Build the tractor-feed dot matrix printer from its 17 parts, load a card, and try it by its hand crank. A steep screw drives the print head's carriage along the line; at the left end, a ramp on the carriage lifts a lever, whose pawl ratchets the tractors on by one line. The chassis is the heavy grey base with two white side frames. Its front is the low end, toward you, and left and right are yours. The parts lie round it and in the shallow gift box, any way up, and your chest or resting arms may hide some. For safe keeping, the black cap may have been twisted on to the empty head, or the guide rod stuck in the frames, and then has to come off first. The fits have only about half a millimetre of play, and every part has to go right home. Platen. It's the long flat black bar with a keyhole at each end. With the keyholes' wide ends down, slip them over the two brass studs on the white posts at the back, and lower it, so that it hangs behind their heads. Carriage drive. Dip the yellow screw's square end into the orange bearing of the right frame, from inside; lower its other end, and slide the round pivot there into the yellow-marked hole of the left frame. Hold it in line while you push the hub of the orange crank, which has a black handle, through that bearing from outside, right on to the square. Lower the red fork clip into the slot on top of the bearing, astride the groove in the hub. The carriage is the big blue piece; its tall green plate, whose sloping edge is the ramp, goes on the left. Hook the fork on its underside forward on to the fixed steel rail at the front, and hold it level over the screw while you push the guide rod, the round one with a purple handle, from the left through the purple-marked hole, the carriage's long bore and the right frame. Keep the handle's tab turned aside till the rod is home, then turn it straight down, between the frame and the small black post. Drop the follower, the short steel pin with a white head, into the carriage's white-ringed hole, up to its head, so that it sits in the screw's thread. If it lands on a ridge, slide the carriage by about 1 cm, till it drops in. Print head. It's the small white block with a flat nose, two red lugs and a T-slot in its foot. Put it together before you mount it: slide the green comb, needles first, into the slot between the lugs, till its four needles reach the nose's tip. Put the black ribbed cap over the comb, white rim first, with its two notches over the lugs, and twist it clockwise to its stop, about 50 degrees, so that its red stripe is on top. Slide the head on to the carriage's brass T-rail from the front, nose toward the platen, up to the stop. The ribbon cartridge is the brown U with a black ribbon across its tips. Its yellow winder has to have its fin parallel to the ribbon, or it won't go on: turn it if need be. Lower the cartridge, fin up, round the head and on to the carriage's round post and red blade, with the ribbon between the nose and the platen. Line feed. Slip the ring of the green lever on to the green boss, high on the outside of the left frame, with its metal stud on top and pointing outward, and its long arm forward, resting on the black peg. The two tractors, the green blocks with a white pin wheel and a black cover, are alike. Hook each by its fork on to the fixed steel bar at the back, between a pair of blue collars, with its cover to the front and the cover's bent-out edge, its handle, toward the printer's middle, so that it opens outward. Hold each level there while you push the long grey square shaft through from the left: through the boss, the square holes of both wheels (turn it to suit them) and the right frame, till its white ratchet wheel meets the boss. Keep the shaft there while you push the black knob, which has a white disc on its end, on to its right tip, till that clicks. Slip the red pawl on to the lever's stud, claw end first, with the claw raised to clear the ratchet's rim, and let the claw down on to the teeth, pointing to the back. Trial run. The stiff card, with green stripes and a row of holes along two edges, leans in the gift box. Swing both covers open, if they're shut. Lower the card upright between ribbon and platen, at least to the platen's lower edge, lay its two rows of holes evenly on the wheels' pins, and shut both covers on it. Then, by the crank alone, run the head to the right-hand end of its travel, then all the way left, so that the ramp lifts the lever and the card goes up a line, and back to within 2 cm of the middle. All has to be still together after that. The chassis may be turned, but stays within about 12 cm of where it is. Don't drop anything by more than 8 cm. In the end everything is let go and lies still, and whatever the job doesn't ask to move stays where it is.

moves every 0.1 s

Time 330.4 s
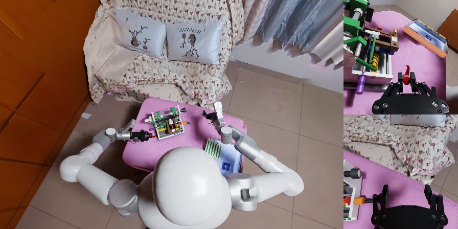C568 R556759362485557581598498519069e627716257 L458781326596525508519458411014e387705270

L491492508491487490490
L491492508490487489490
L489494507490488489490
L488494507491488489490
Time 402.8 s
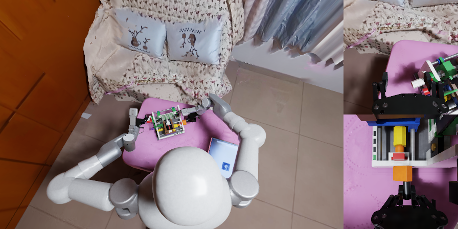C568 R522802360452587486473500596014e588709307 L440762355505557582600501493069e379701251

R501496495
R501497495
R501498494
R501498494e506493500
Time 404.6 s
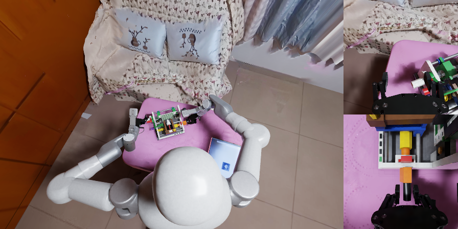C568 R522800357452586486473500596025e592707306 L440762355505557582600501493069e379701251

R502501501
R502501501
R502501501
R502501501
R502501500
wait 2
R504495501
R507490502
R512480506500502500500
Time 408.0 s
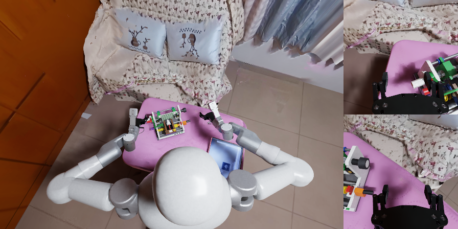C568 R551766364471560575591494540069e629703267 L440762355505557582600501493069e379701251

R514480494502517504500
R513484495501514503500
R509487496500510502500
R505494498500505501500
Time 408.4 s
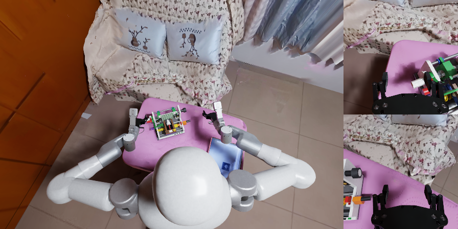C568 R556759362485557581598498520069e630702265 L440762355505557582600501493069e379701251

R501498499
hold
hold
hold
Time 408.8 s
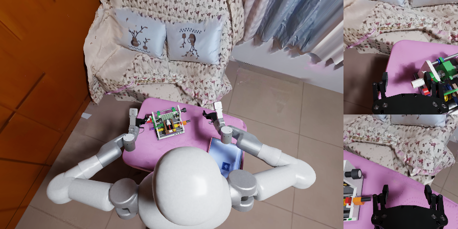C568 R556759362485557581598498519069e630702265 L440762355505557582600501493069e379701251

hold
hold
hold
hold
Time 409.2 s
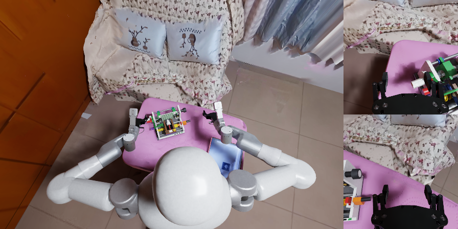C568 R556759362485557581598498520069e630701265 L440762355505557582600501493069e379701251

hold
hold
hold
hold
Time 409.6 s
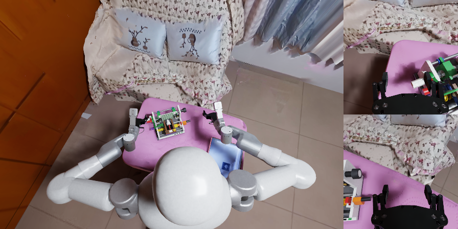C568 R556759362485557581598498520069e630701265 L440762355505557582600501493069e379701251

hold
hold
hold
hold
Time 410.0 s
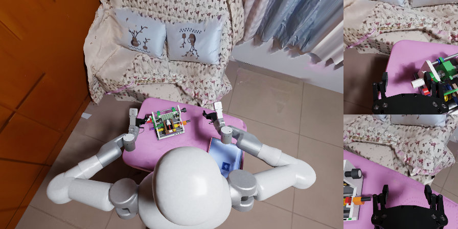C568 R556759362485557581598498520069e630701265 L440762355505557582600501493069e379701251

done
